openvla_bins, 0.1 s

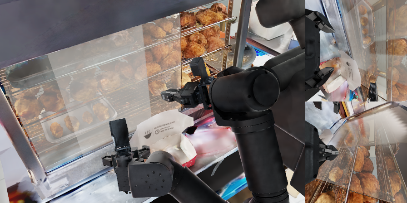R 46 -20 970, -86 2 51, 41 -58 71, 0. L -86 165 899, -9 -5 99, 98 -18 8, 107. Camera 851, -7 -78 -62

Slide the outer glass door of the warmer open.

128 128 128 128 128 128 0 128 128 128 128 128 128 255
